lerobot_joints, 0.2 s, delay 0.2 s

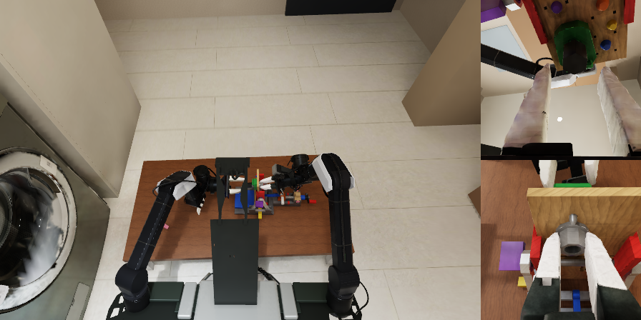R joints 11 113 -68 -5 60 -67, 385 -105 461, 3 94 -35, 100 -3 0, 20. L joints -24 140 -73 -84 -71 -151, 387 -18 453, -4 -100 7, 97 -2 26, 41. Camera -175 -26 1455, 57 1 -82, 0 -100 -2
{"right_j1.pos": 11.1, "right_j2.pos": 112.6, "right_j3.pos": -68.0, "right_j4.pos": -4.5, "right_j5.pos": 59.9, "right_j6.pos": -67.4, "right_grip.pos": 20, "left_j1.pos": -23.6, "left_j2.pos": 139.8, "left_j3.pos": -73.0, "left_j4.pos": -83.9, "left_j5.pos": -71.4, "left_j6.pos": -151.5, "left_grip.pos": 41}

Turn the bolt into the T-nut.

{"right_j1.pos": 11.1, "right_j2.pos": 112.6, "right_j3.pos": -68.0, "right_j4.pos": -4.5, "right_j5.pos": 59.8, "right_j6.pos": -67.4, "right_grip.pos": 0, "left_j1.pos": -24.9, "left_j2.pos": 140.1, "left_j3.pos": -74.4, "left_j4.pos": -81.3, "left_j5.pos": -69.9, "left_j6.pos": -150.0, "left_grip.pos": 42}
